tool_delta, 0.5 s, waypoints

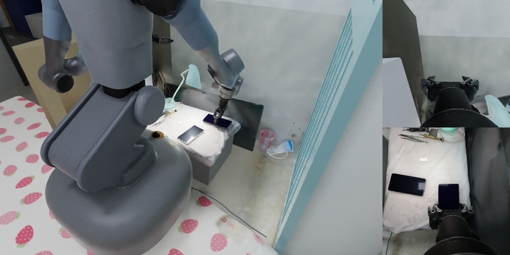R 164 816 1079, -15 99 8, 51 1 86, 79. L -135 409 1311, 63 24 74, 76 0 -65, 104. Camera 905, 0 63 78, 100 -1 0

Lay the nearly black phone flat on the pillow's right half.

R499502511500500500485
